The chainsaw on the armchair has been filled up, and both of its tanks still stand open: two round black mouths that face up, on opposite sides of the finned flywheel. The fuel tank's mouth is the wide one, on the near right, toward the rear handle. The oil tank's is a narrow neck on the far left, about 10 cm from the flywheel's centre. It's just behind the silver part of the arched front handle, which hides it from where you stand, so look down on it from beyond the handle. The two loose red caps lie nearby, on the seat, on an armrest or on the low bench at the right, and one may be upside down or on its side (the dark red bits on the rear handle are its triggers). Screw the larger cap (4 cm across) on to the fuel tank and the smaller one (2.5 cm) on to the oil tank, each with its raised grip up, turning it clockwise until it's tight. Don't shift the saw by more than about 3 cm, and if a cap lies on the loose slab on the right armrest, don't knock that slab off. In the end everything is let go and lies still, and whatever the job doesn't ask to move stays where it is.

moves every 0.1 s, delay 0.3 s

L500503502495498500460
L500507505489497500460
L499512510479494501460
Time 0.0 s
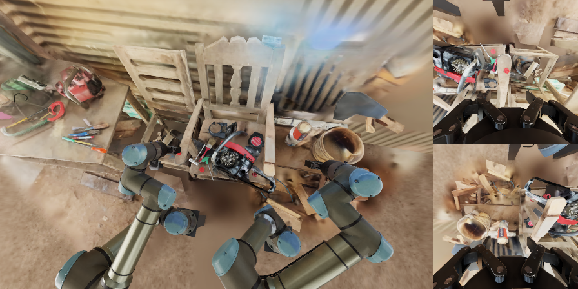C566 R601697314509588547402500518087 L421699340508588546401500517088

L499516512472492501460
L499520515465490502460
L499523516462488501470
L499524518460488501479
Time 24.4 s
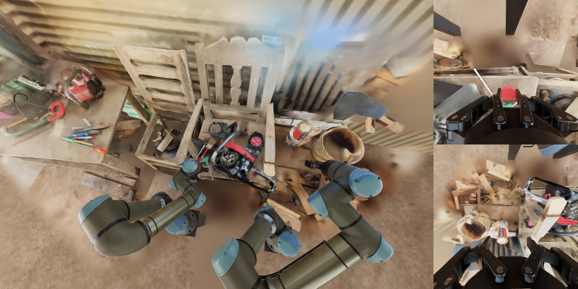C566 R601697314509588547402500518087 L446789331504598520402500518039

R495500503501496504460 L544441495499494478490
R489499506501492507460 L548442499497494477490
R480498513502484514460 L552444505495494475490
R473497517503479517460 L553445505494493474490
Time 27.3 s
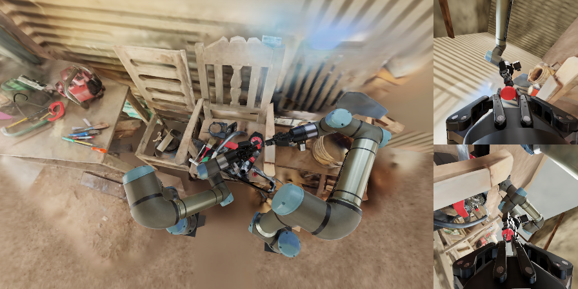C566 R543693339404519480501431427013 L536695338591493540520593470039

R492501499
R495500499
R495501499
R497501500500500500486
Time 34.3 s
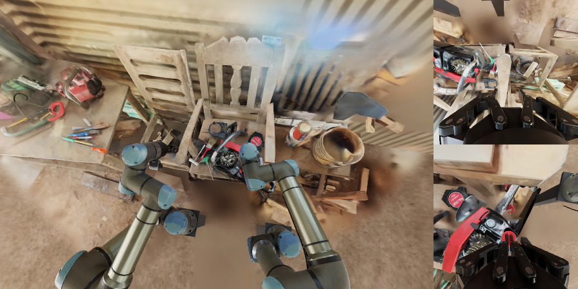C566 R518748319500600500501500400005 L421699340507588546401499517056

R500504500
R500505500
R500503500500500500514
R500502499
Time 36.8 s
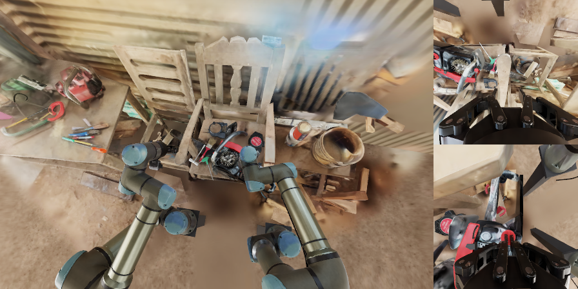C566 R519754319500600500451500413008 L421699340507588546401499517056

R500501499499543500500
R500501499499544500500
R500502499499543500500
R500502499499544500500
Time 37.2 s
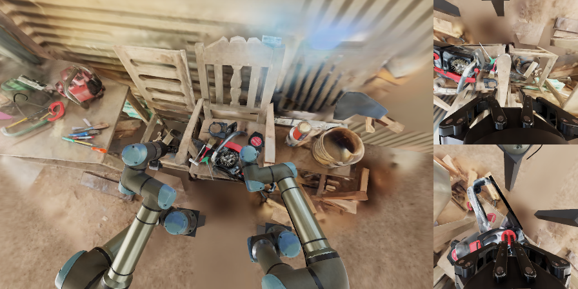C566 R519754319500600500413500451008 L421699340507588546401499517056

R500503498499543500500
R499503498499539500500
R499503498499534500500
R499503498499524500500
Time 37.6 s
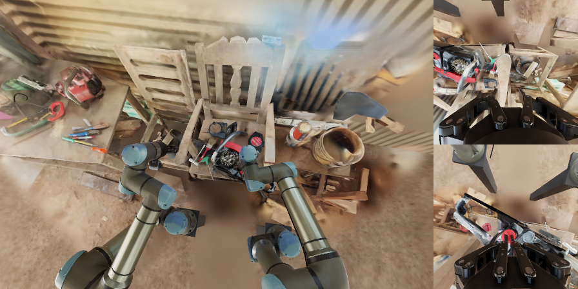C566 R519754319500600501400500504008 L421699340507588546401499517056

R499503498499517500500
R499503498499508500500
R500503498499503500500
R500503498
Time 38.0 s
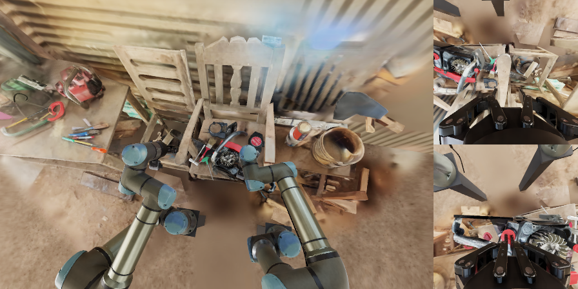C566 R519754319500600501409500542008 L421699340507588546401499517056

R500503498
R500503498
R500503498
R500503498
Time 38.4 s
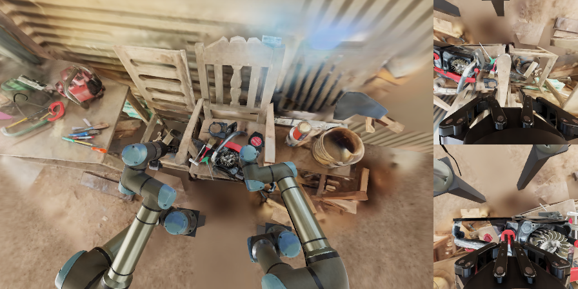C566 R519754319500600501411500546008 L421699340507588546401499517056

R500503498
R500503498
R500503498
R500503498
R500503498
R500503498
R500503498499504500500
R500503498499508500500
R500503498499513500500
R500503498499516500500
R500503498499514500500
R500503498499511500500
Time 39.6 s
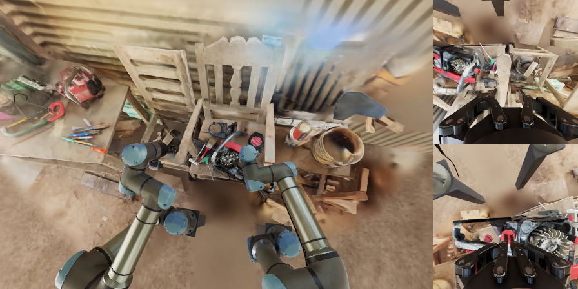C566 R519754319500600501414500551008 L421699340507588546401499517056

R500503498499505500500
R500503498
R500503498
R500503498
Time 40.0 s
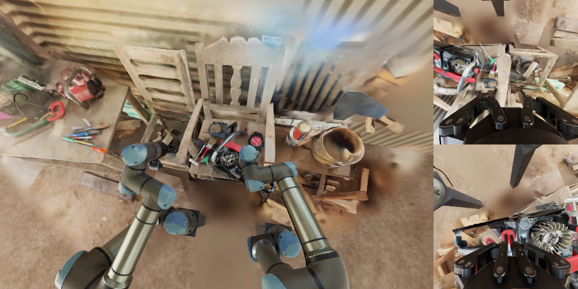C566 R519754319500600501423500564008 L421699340507588546401499517056

R500503498
R500503498
R500503498
R500503498
R500503498
R500503498
R500503498
R500503498
R500503498
R500503498499505500500
R500503498499510500500
R500503498499519500500
R500503498499525500500
R500503498499532500500
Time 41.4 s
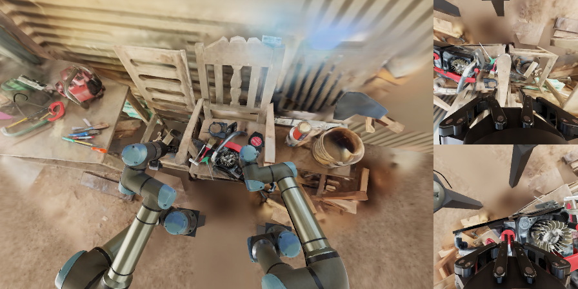C566 R519754319500600501426499567008 L421699340507588546401499517056

R500503498499535500500
R500503498499536500500
R500503498498536500500
R500503498498533500500
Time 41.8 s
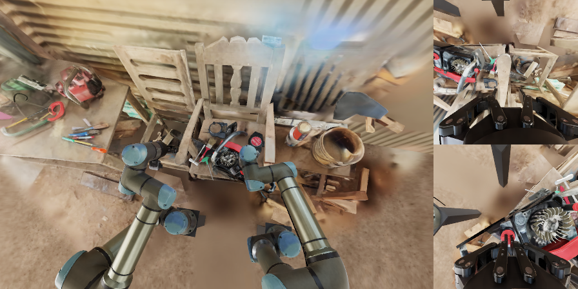C566 R519754319500600501451499587008 L421699340507588546401499517056

R500503498499529500500
R500503498499521500500
R500503498499515500500
R500503498499507500500
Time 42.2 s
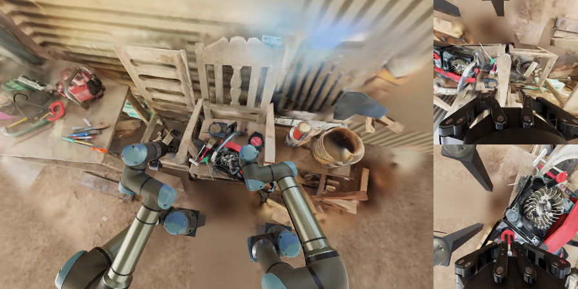C566 R519754319500600500493500600007 L421699340507588546401499517056

R500503499
R500503499
R500503499
R500503498
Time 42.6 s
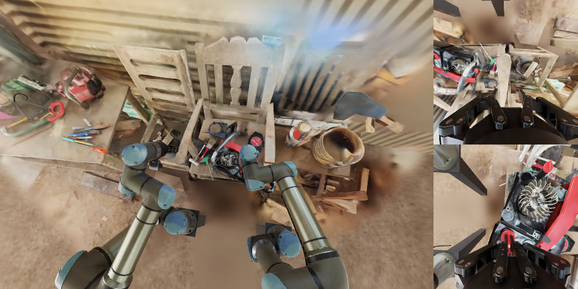C566 R519754319500600501510499600007 L421699340507588546401499517056

R500503498
R500503499
R500503499
R500503499
R500503498
R500503498
R500503498
R500503499
R500503499499504500500
R500503498499508500500
R500503498499513500500
R500503498499515500500
R500503498499514500500
R500503498499511500500
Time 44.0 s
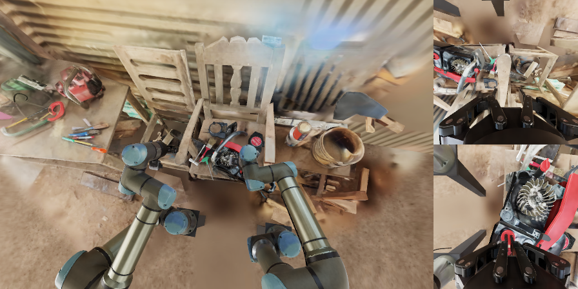C566 R519754319500600501516499599007 L421699340507588546401499517056

R500503498499506500500
R500503498
R500503498
R500503498
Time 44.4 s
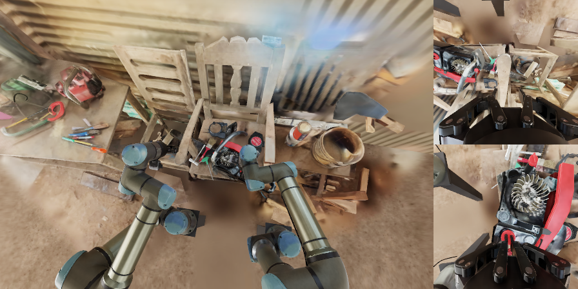C566 R519754319500600501531499595007 L421699340507588546401499517056

R500503498
R500503498
R500503498
R500503498
R500503498
R500503498
R500503498
R500503498
R500503498
R500503498499504500500
R500503498499507500500
R500503498499513500500
R500503498499515500500
R500503498499514500500
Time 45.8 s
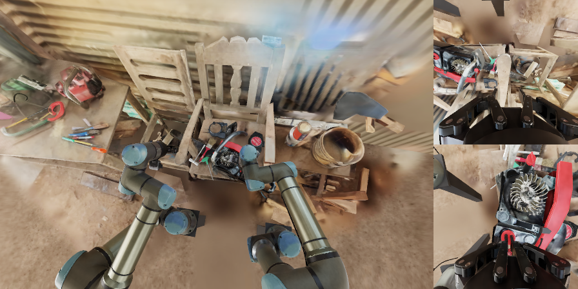C566 R519754319500600501534499594007 L421699340507588546401499517056

R500503499499511500500
R500503499499506500500
R501503499499503500500
R501503499
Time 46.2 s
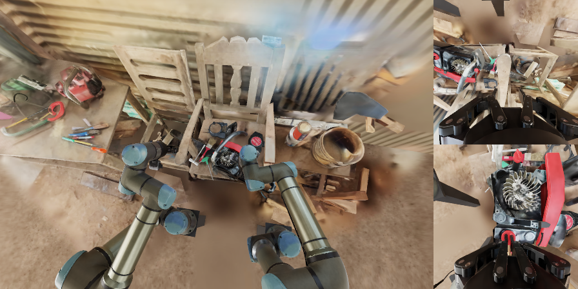C566 R518754319500600501549499587007 L421699340507588546401499517056

R501503499
R501503499
R501503498
R501503498
R501503499
R501503499
R501503499
R501503499
R501503499
R501503499
R501501498498505500506
R501500498498509500506
R502500498498518499506
R502500500499522499500
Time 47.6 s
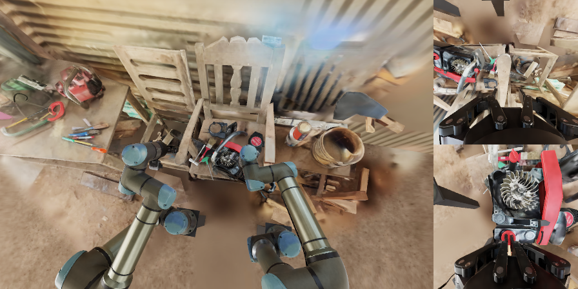C566 R518754319500600501553500585007 L421699340507588546401499517056

R501500500500524499500
R500500500500523500500
R500501500500516500500
R500502501500510500500
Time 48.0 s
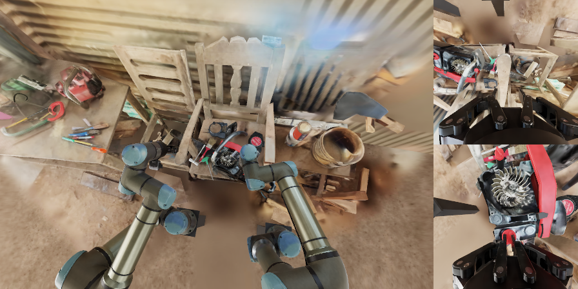C566 R519754318500600499570501571014 L421699340507588546401499517056

R500504500500503500500
R500504501
R500504500
R500504501
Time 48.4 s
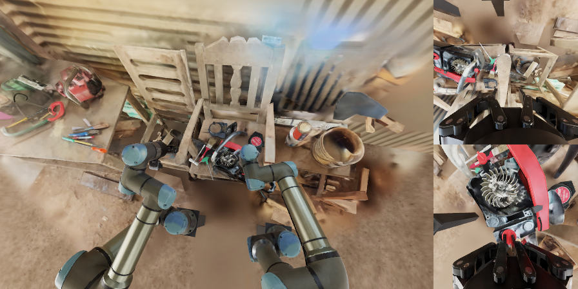C566 R519754318500600499582501557014 L421699340507588546401499517056

R500503500500501500494
R500502501500501500494
R500502500500500500494
hold
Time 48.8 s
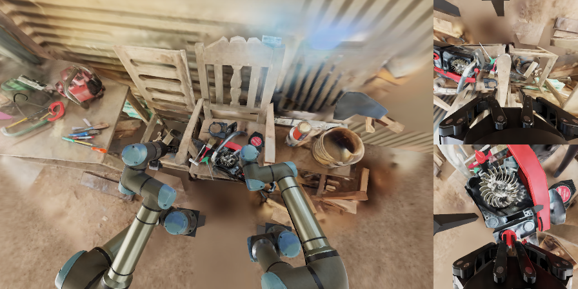C566 R519755318500600499582501557013 L421699340507588546401499517056

hold
hold
hold
hold
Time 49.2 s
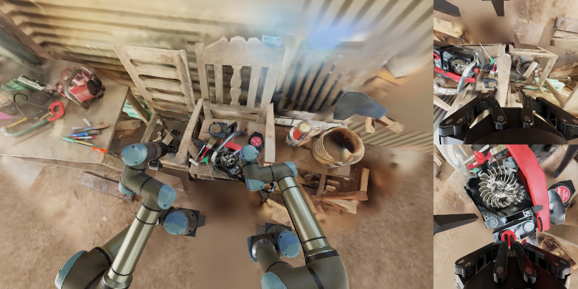C566 R519755319500600499582500557008 L421699340507588546401499517056

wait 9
R500501499499505500500
R500501499499509500500
R500502499499517500500
R500502499500521500500
R500502499500528499500
R500502499499532499500
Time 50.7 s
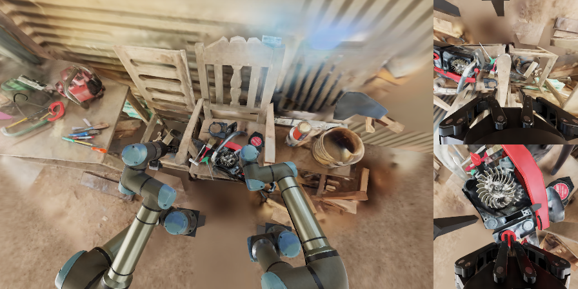C566 R519755319500600499586500551008 L421699340507588546401499517056

R500502499499534499500
R500502499499535500500
R500502499500534500500
R500502499500534500500
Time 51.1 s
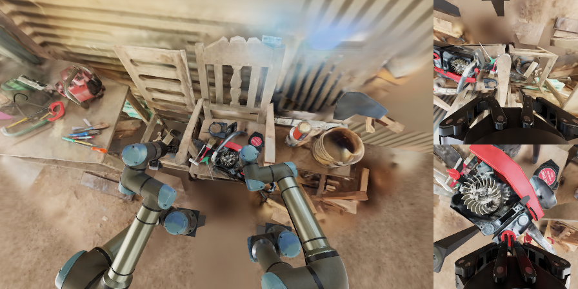C566 R519755319500600499598500518008 L421699340507588546401499517056

R500502499500529500500
R500502499499526500500
R500502499499518500500
R500502499499514500500
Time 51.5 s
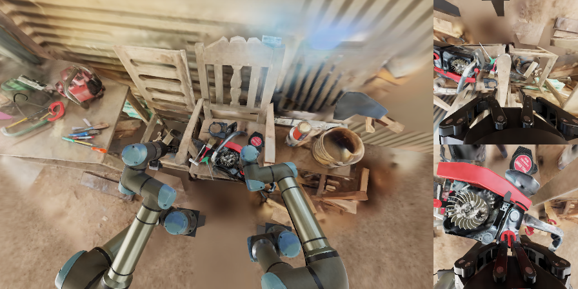C566 R519755319500600500597500476009 L421699340507588546401499517056

R500502499499506500494
R500502499499503500494
R500502498499500500493
R500502498
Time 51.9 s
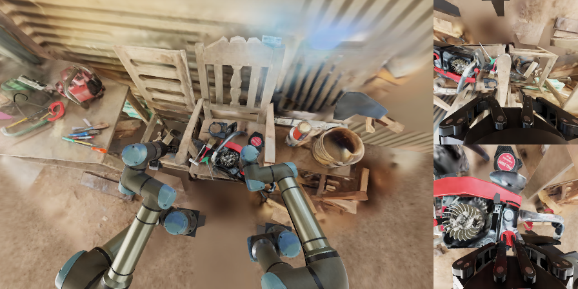C566 R519755319500600500589500455014 L421699340507588546401499517056

R500502498
R500502499
R500502499
R500502498
R500502498
R500502498
R500502499
R500502499
R500502498
R500502498499500500514
R500501498499500500509
R500493499499500500509
R500485499
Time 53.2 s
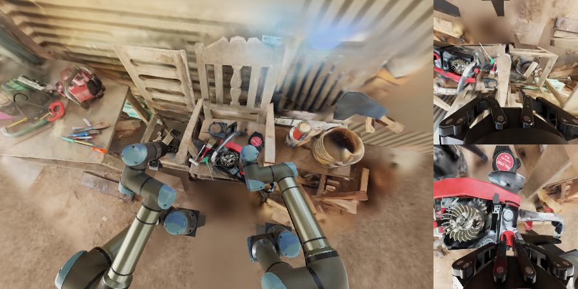C566 R519755319500600499589500454015 L421699340507588546401499517056

R500469501
R500459501
R500453501
R500455501
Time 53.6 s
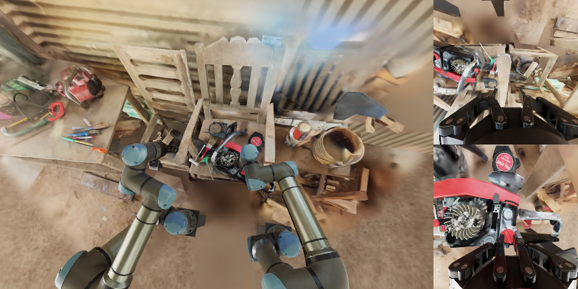C566 R519752318500600498589499454023 L421699340507588546401499517056

R500466501
R500475501
R500488501
R500494501
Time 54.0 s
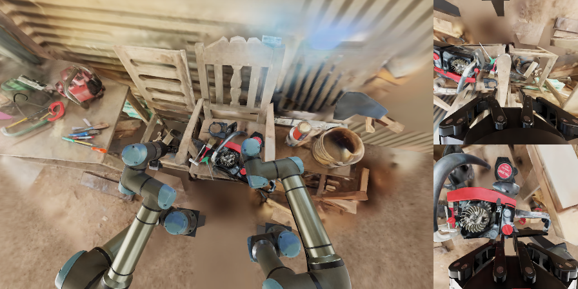C566 R519736319500600498589499454023 L421699340507588546401499517056

hold
hold
hold
hold
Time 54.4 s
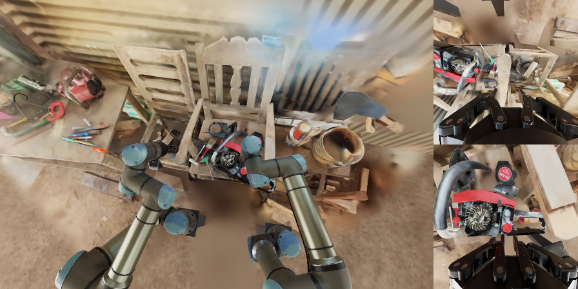C566 R519732319500600498589499454023 L421699340507588546401499517056

hold
hold
hold
hold
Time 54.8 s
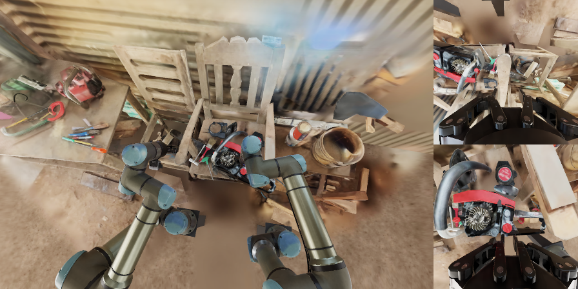C566 R519732319500600499589499454023 L421699340507588546401499517056

hold
hold
hold
hold
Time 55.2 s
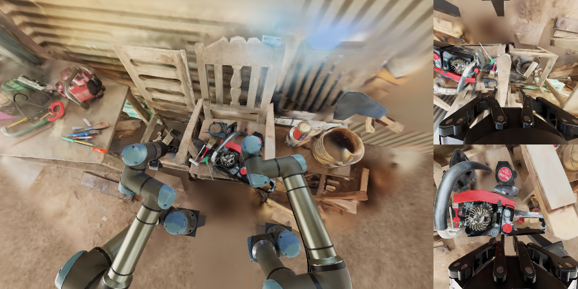C566 R519732319500600499589499454023 L421699340507588546401499517056

done
